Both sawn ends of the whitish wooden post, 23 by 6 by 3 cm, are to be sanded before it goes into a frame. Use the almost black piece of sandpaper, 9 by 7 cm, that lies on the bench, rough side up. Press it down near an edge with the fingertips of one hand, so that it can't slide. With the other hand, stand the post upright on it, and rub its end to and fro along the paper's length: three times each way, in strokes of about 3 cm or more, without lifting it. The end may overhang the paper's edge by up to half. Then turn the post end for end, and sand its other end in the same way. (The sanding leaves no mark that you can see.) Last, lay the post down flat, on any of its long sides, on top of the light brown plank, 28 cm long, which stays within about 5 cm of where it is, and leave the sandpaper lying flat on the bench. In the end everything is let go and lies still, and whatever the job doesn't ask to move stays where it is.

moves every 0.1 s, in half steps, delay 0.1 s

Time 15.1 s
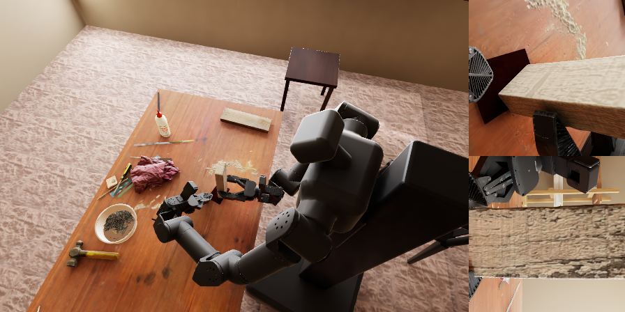C557 R476769391402499519519500598062e597743431 L467789385561561550562502422000e489730298

R490504474 L502512494
R490504472 L502512494
R490504472 L502512494
R490504472 L502512494
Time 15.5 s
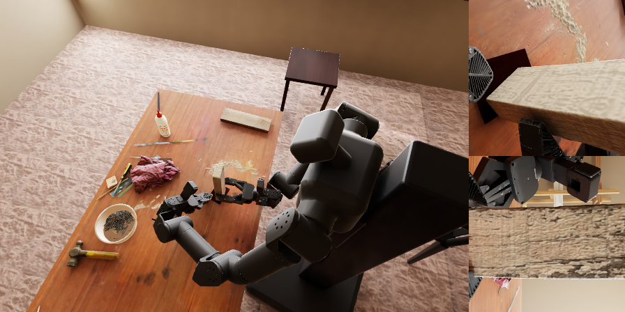C557 R474769387402499520520500598062e596744427 L467789385561561550562502422000e489730298

R490504472 L502512494
R490504472 L502512494
R500504490 L502512494
R510504508 L502512494
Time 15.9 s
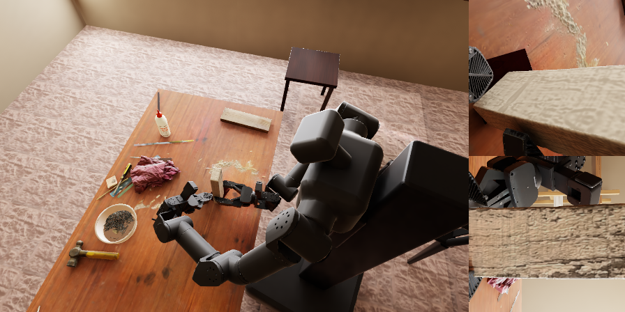C557 R472769384402499519519500598062e594745425 L467789385561561550562502422000e489730298

R516504518 L502512494
R516504526 L502512494
R516504528 L502512494
R516504530e526496512 L502512494
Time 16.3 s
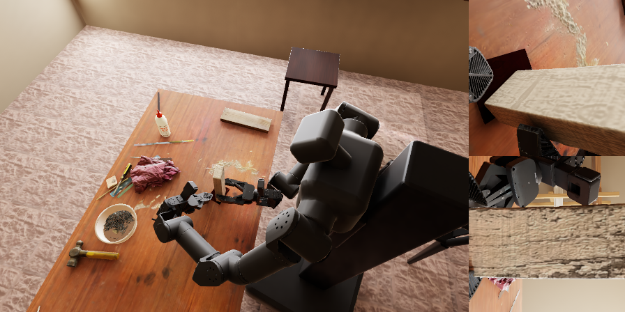C557 R474769386402499518518500598062e596744428 L467789385561561550562502422000e489730298

R516504528e526496510 L502512494
R518506530 L502512494
R506506512 L502512494
R496506494 L502512494
